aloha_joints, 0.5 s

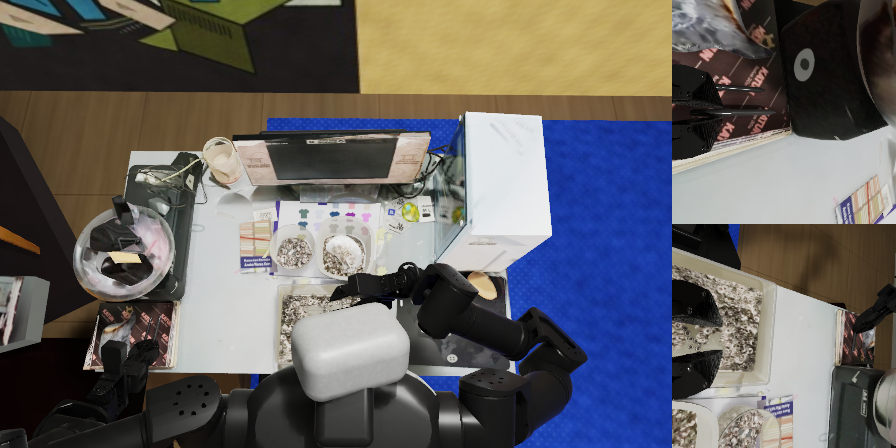R joints -25 -46 47 -144 -12 60 53, 249 19 187, -9 68 -73, 99 13 0, 23. L joints -67 112 -143 -107 66 -27 2, 164 511 46, 64 -9 -76, -14 -99 0, 8. Camera 56 12 1381, 32 0 -95, 1 -100 0
[-1.165, 1.950, -2.503, -1.864, 1.143, -0.480, 0.029, 0.09, -0.433, -0.796, 0.827, -2.515, -0.205, 1.041, 0.918, 0.25]

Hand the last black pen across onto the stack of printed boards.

[-1.186, 1.924, -2.543, -1.844, 1.149, -0.501, 0.042, 0.24, -0.433, -0.796, 0.827, -2.515, -0.205, 1.041, 0.918, 0.26]
